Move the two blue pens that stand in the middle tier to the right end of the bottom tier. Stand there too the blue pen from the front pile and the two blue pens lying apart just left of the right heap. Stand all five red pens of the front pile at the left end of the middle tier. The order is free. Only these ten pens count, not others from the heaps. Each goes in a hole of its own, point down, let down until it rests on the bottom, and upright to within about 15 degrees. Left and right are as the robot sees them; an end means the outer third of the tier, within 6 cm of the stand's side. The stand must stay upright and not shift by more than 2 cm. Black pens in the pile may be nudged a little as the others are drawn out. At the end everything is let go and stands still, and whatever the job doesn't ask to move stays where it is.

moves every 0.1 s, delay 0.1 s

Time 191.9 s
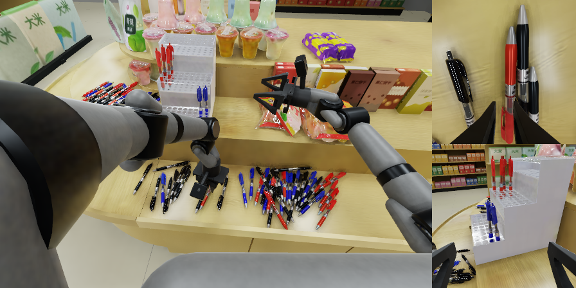C546 R533585389408500538538501592089e593584280 L497661349496600491407500537017e473552305

L500502501
L499503501
L500505499
L500507499500500499500
L500508499
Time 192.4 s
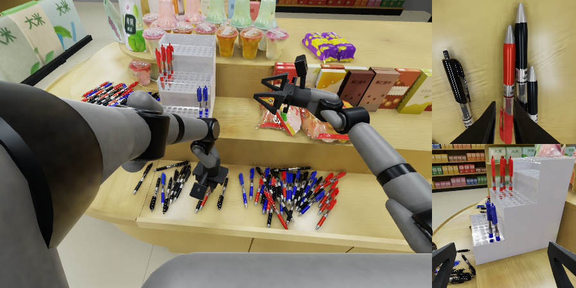C546 R533585389408500538538501592089e593584280 L497662349496600492407500538017e473553305

L499509500
L500506500
L502506499
L502507500
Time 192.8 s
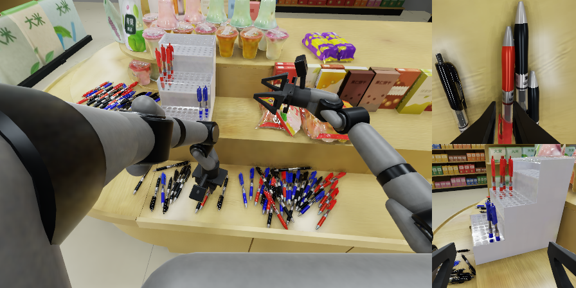C546 R533585389408500538538501592089e593584280 L496664349497600492407500537017e474555305

L500507499
L500506498
L500505497500500500483
L500505497500500500483
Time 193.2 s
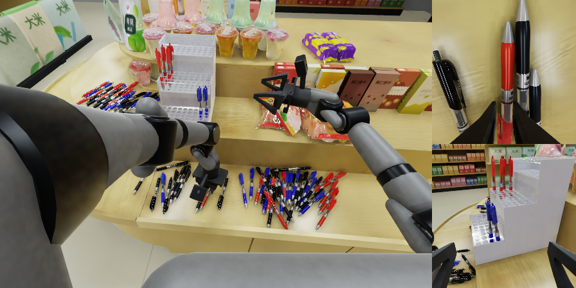C546 R533585389408500538538501592089e593584280 L497665350497600492407500538013e476555305

L501505497500499500492
L502505497500499500492
L501504497500500500492
L501504497
